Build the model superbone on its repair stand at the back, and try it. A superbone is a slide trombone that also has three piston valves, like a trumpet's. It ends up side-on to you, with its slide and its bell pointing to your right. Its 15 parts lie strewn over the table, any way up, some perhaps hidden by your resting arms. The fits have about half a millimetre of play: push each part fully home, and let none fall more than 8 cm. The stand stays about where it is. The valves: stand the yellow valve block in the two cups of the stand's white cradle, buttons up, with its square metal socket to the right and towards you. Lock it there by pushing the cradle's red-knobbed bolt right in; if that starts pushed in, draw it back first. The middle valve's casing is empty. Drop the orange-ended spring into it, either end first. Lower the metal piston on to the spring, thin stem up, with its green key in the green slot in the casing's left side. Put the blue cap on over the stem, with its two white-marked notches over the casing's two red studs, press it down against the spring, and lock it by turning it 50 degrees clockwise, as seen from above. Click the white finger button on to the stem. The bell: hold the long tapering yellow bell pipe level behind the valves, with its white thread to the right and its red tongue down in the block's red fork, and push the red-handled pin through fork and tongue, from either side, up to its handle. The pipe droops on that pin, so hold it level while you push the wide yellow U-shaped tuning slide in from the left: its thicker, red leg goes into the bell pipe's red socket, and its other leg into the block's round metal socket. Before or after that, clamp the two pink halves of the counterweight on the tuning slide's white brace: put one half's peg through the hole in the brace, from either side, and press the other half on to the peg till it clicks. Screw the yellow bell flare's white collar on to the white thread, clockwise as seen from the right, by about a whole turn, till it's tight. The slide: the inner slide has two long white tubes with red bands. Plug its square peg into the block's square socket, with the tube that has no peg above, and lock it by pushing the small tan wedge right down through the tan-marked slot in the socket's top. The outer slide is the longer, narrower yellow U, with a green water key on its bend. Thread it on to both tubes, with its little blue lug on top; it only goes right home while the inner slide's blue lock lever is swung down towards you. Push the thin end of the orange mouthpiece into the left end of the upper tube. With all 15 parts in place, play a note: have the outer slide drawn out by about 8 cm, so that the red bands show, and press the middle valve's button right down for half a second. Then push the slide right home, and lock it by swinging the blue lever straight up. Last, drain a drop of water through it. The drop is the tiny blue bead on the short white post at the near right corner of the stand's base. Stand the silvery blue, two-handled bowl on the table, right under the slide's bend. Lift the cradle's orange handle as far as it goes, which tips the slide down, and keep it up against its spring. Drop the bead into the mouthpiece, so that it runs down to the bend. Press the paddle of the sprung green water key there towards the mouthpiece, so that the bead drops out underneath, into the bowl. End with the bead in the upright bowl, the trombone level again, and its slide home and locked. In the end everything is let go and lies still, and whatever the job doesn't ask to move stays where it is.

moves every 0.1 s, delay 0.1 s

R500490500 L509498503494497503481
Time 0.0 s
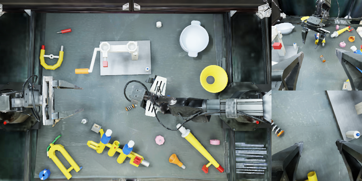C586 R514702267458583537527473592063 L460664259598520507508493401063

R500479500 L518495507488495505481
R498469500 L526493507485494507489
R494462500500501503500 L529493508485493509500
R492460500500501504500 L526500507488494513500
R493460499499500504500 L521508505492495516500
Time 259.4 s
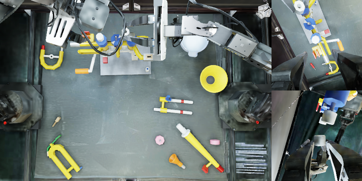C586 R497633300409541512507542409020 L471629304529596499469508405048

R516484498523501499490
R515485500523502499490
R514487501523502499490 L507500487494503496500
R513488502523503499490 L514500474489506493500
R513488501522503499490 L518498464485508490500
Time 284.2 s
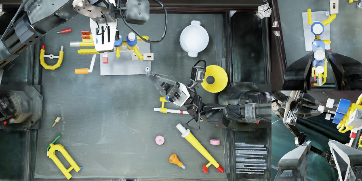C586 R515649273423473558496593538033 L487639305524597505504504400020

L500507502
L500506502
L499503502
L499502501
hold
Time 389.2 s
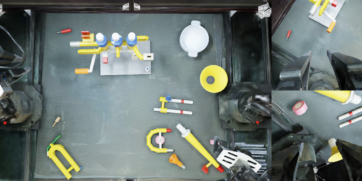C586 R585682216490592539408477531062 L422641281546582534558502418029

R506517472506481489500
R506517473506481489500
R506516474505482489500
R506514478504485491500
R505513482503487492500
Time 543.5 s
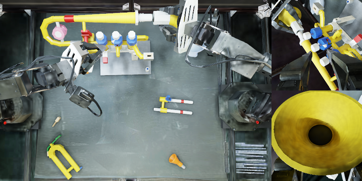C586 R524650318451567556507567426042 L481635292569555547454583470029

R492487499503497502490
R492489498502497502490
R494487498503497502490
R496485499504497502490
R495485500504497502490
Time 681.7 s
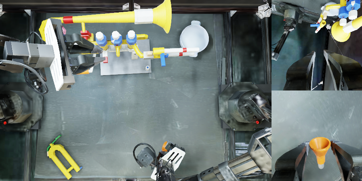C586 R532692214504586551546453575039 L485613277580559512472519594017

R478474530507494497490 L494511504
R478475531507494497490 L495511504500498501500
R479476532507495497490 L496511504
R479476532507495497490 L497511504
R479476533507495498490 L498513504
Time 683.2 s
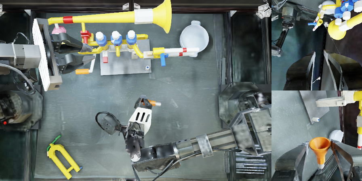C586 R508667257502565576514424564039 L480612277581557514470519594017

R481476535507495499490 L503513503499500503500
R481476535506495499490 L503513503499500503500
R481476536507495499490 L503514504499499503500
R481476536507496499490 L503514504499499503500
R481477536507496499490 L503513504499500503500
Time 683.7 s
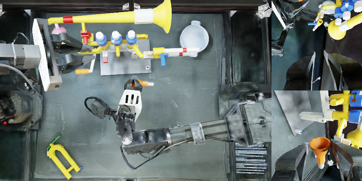C586 R501660271500558582506418558039 L480612277581557514470519594017

R482476537506495499490 L503513503499500504500
R484478533506496500490 L503513503499500503500
R486479529505496501490 L503512503499500503500
R488481524505497501490 L504512503499500503500
R490482520504497501490 L503513504499500503500
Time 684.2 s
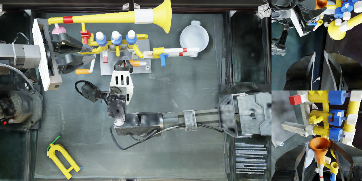C586 R495654286497550586498414550039 L480612277581557514470519593017

R492486514503498502490 L503513504499500503500
R496487511502498502490 L503513503499500503500
R499487510502498502490 L503513503499499503500
R500488508 L503513503499499503500
R504488504 L503513503500500503500
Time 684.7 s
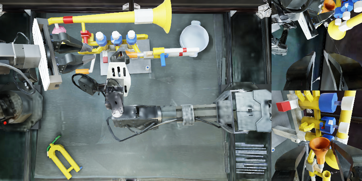C586 R493653291495548587495412548039 L480612277581557514470519593017

R507488502 L504513503499500504500
R507487500501500503490 L504513502499500504500
R507486500501500504490 L504513502499500504500
R508487500501500504490 L504512502
R507486501501500504490 L504511502
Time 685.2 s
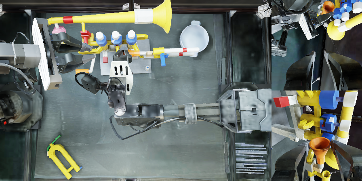C586 R496654292496548588494412548039 L480612278581557515470519593017

R506486500501500504490 L504511502
R504487500500500504490 L504511502
R502487500500500504490 L504511502
R501488500500500504490 L505511502
R501487500500500504490 L505511502
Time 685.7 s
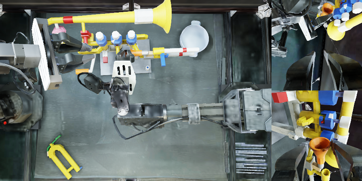C586 R497653292496548588494412547039 L480612278581558514470519593017

R501487501500500504490 L505511502
R501487500500500504490 L505511502
R502487500501500504490 L505511502
R502487500501500504490 L503509501
R501487501500501504490 L502506500
R501487500500501504490 L501504500
R501487501500500504490 L500504501
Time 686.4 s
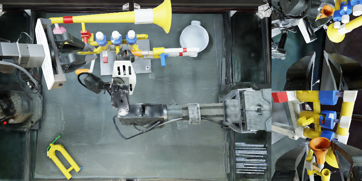C586 R497653292495548588494412547039 L481615278579559514469519593017

R500488500500500504490 L500504501
R500487500500500504490 L501503500
R501487500500500504490 L501503500
R501487500500500504490 L501503500
R501487500501500504490 L500503500
R501487500501500504490 L500502500
R501487500500500504490 L500502500
R501487500500501504490 L500503500
R501487500500501504490 L500503500
R501487500500500504490 L500502500
R500487500500500504490 L500502500
R501488500500500504490 L500502500
R501487500500501504490 L500503500
R501487500500501504490 L500502500
R501487500501500504490 L500502500
R501487501501500504490 L500502500
R501487500500500504490 L500502500
R501486501500501504490 L500502500
R501487501500501504490
R501487500500500504490
R500487500501500504490
R501488500500500504490
R502484501501501505490
R502481500502501505490
R504481500502501505490
R505482500501501505490
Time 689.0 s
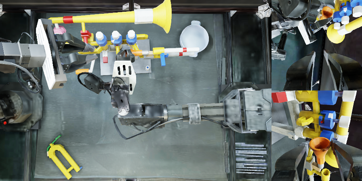C586 R497653292495547588494412547039 L481615278579559514469519593017

R506484500501501505490
R507486500501500504490
R508487500501501503490
R509487501501501503490
R508486501501502503490
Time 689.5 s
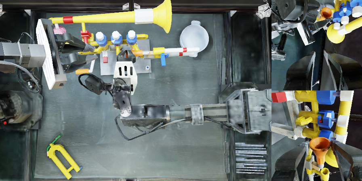C586 R497652291493546588495411546039 L481615278579559514469519593017

R508486502500502503490
R508486502500503503490
R508486502500503503490
R509487502500503503490
R509487502500503503490
R508486502500503503490
R508487502500503503490
R508486502500503503490
R509487502500503503490
R508486502500503503490
R504487502500503503490
R501488502500502503490
R500489502500502502490
R497490502
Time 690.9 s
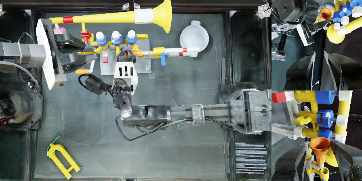C586 R497651291493547588496411546039 L481615278579560514469519593017

R494492503
R494493502
R494493501
R493493500
R493493500
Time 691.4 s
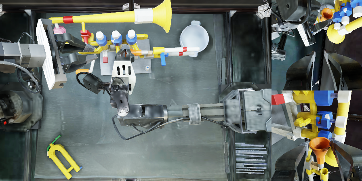C586 R496652292495547588496412546039 L481615278579560514469519593017

R494493500
R496493500
R497492500
R497491500
R497491500
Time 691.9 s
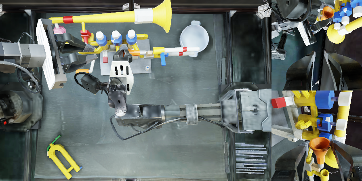C586 R495652292495547588496412546039 L481615278579560514469519593017

R498492500
R498492500
R498492500
R498492500
R498492500
R498492500
R498492500
R498492500
R498492500
R498492500
R498492500
R498492500
R498492500
R498492500
R498492500
R498492500
R498492500
R499493500
R499495500
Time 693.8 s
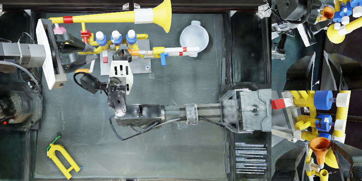C586 R494651291494547588497412546039 L481615278579560514469519593017

R500496500
R500496500
R500496500
R500496500
R500496500
R500496500
R500496500
R500496500
R499497500
R500496500
R500495500
R499493500
R499492500499499502490
R499493501
R500494501
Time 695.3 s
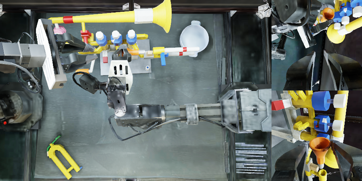C586 R494650291494547588497412547039 L481615278579560514469519593017

R501494501
R501494500
R500494500
R500494501
R500494500
R501494500
R501495500
R501495500
R501494500
R501495501
R501495500
R501495500
R501494500
R501495500
R501495500
R501495500
R501494500
R501495500
R501495501
R501496500
hold
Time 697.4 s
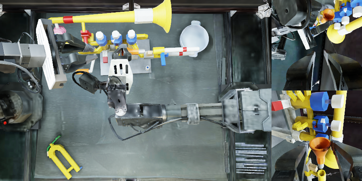C586 R494649292493547588497412547039 L481615278579560514469519593017

hold
hold
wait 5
R504501500
R508502500499501499490
R508503500
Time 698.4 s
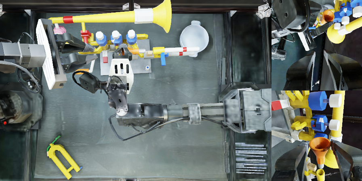C586 R495648292493548588498412548039 L481615278579560514469519593017

R508504500
R509504500
R508503500
R506503501
R506504501
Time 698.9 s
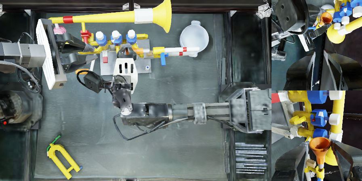C586 R498648292493548587497412548039 L481615278579560514469519593017

R506504501
R506503500
R504504500
R503504500
R502504500
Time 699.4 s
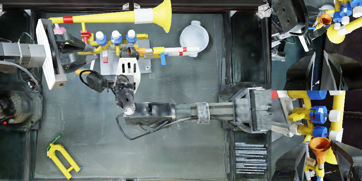C586 R499648292493548587497412548039 L481615278579560514469519593017

R501504500
R501503500
R501504500
R501504500
R501504500
R501503500
R500502500
hold
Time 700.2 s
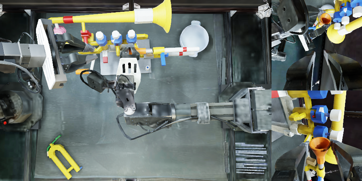C586 R500649292494548587498412548039 L481615278579560514469519593017

R500502500
hold
R500502500
R500502499
R500502500
hold
R500502500
R500502500
hold
R500502500
hold
R500502500
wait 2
R500502500500500499490
R501503500
R503503500
R505502499
R507500500
R507497500
R509497500
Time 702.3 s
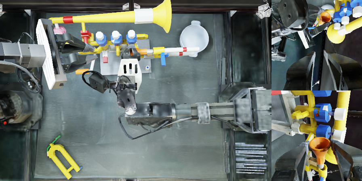C586 R501651292493548587496412548039 L481615278579560514469519593017

R500500500500500500490
R500500500
R500500501
hold
R498499501
R495498501500502500490
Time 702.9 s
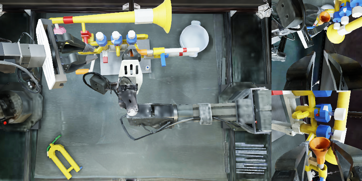C586 R501651291492548587496412548039 L481615278579560514469519593017

R494498501
R494497500501501500490
R494497500
R496497500501501500490
R498498500
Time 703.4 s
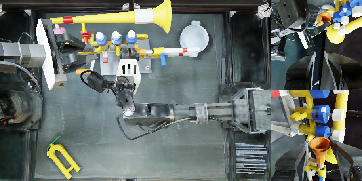C586 R500650292495547588498412547039 L481615278579560514469519593017

R500499499
R500499499
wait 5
R501499500
R502498500
R504498500
R506497500
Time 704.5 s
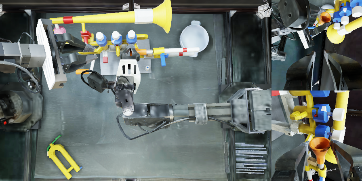C586 R501650292496547588497412547039 L481615278579560514469519593017

R507497500
R507497499
R507498500500499501490
R507498500
R507498500
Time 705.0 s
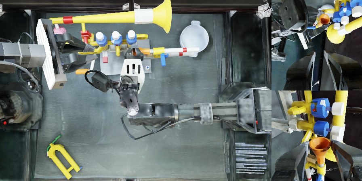C586 R503650292495546588497411546039 L481615278579560514469519593017

R507499500
R507499499
R507500499
R507499499
R508499499
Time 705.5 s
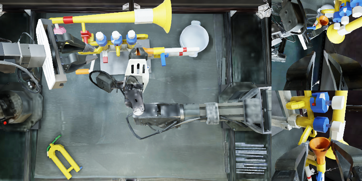C586 R506650292494546588497411546039 L481615278579560514469519593017

R507499500
R500500500500500500490
hold
hold
hold
R501500500500500500514 L507499486500506497528
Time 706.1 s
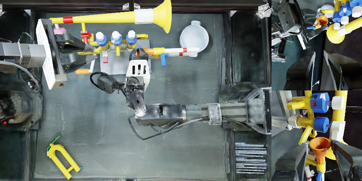C586 R506650292492546588497411546039 L481615278579560514469519593017

R501500500500500500514 L513497472500512494528
R501500500500500500512 L512499474500511495517
R500496492 L512498471499511494500
R501492485 L513496466499513493500
R500490483 L513496467499512493500
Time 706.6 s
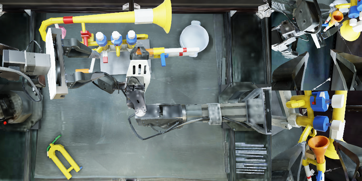C586 R507649292494546589497411546052 L485614269584553502484520597043

R499487478 L512495465499512493500
R501484477500497500500 L511494463499513491500
R501484479 L510494465499512492500
R508482479502496498500 L509494464498512492500
R514480479503494496500 L509493462497512490500
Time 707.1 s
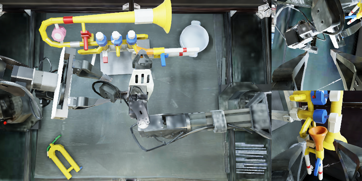C586 R509645285494545589495411545052 L490611253589543485506520598043

R516481480503494496500 L508494464497511491500
R520482480504493494500 L506493463497510491500
R525482481505493493500 L505492461497510490500
R524483482505493493500 L505492462497510490500
R522485483505493493500 L503493462496509489500
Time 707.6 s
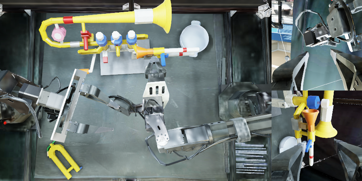C586 R519636277490540591485409538052 L492606235591527468528519594043

R522487485505493493500 L502493460496508489500
R519490488504494494500 L501494465496506490500
R517492489504495495500 L500496464495505491500
R516493490504495494500 L499499462495504491500
R510496492503496495500 L498501471496503494500
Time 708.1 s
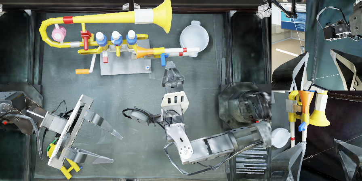C586 R528630274487535593476408532052 L492604219590510458541515590043

R507498493503496496500 L498507475496501497500
R507498494503497496500 L498512478498498498500
R507498493502497496500 L499522481500494501500
R506499494502497496500 L500529488501490504500
R504500495502497497500 L500534502503485507500
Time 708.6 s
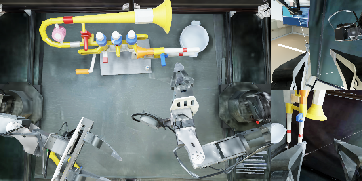C586 R532628272486533593473408528052 L492609210592507462537513592043

R503501495502497497500 L500535509504483508500
R501501495501497497500 L494537504506487508500
R499502495501497498500 L489538496509492508500
R498502496501498498500 L490530493507496507500
R497503496 L488529490506499508500
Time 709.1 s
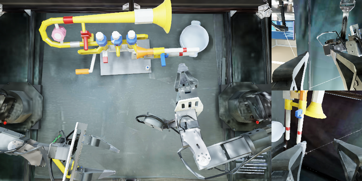C586 R534628272485532593472408527052 L491624210596521480518509598043

R497504496 L485531487506501509500
R497503496 L482536484507503511500
R497503496 L479536482507504512500
R497503496 L478537483507504512500
R497503496 L477536484507504512500
